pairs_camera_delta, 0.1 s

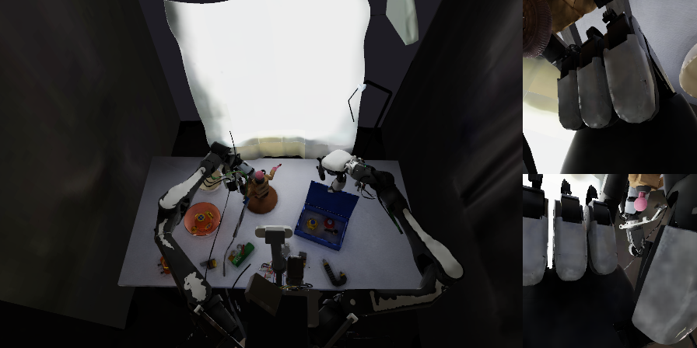R 242 35 1115, -50 66 57, 44 75 -49, 34, tips 33 104 75, 35 44 80, 22 77 10, 38 76 -3, 52 74 -17. L -31 14 1261, 93 13 34, -35 6 94, 11, tips 33 -86 71, 34 -49 73, 21 -71 12, 36 -70 -1, 51 -70 -13. Camera 1200, -2 -53 -85

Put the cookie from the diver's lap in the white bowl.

R: position x=+0 y=+0 z=+0 rotation rx=+0.0 ry=+0.1 rz=+0.0 grip=+7 thumb thumb_x=+0 thumb_y=+0 thumb_z=+0 index index_x=+0 index_y=+0 index_z=+0 | L: position x=+0 y=+0 z=+0 grip=-11
